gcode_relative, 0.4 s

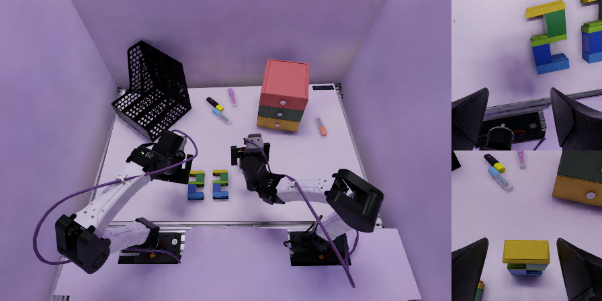R 311 -54 148, 98 8 -15, 8 -100 0, 82. L 197 205 138, 40 -9 -91, -19 -98 1, 74. Camera -185 8 952, 52 2 -86, 0 -100 -2

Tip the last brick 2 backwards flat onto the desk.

T2 G91 G1 X0.0 Y2.5 Z0.8 A-0.2 B-0.4 C-0.1 S73.7
